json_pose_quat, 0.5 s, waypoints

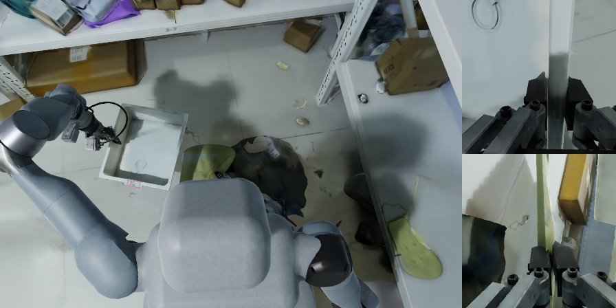R 350 20 195, 71 56 -42, 30 30 91, 4. L 470 372 261, -9 -31 -95, 24 91 -32, 12. Camera -40 -23 1554, 32 -1 -95, -7 -100 -1
{"right": {"position": [0.350, 0.020, 0.195], "rotation": [0.244, 0.348, 0.768, 0.478], "gripper": 0.004}, "left": {"position": [0.470, 0.372, 0.261], "rotation": [0.023, -0.127, -0.978, 0.163], "gripper": 0.012}}

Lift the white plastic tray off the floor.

{"right": {"position": [0.368, 0.139, 0.125], "rotation": [0.165, 0.278, 0.820, 0.473], "gripper": 0.000}, "left": {"position": [0.470, 0.374, 0.263], "rotation": [0.020, -0.127, -0.978, 0.164], "gripper": 0.000}}
